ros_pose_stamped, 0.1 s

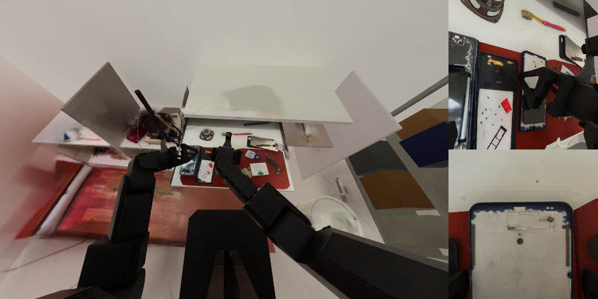R 505 10 17, 40 -4 -91, -13 -99 -1, 87. L 454 170 134, 51 -60 -62, -6 -74 67, 99. Base. Camera 217 23 593, 50 0 -87, 0 -100 0
right_pose: {position: {x: 0.5051, y: 0.0101, z: 0.0165}, orientation: {x: 0.976, y: -0.067, z: 0.207, w: 0.007}}
right_gripper: {position: 0.0875}
left_pose: {position: {x: 0.4543, y: 0.1700, z: 0.1344}, orientation: {x: 0.897, y: 0.066, z: 0.258, w: 0.353}}
left_gripper: {position: 0.0992}
base: {forward: 0.0000, left: 0.0000, turn_left: 0.000}

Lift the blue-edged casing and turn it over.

right_pose: {position: {x: 0.5064, y: 0.0095, z: 0.0170}, orientation: {x: 0.976, y: -0.061, z: 0.210, w: 0.009}}
right_gripper: {position: 0.0871}
left_pose: {position: {x: 0.4543, y: 0.1701, z: 0.1344}, orientation: {x: 0.897, y: 0.066, z: 0.258, w: 0.353}}
base: {forward: -0.0002, left: -0.0002, turn_left: 0.000}
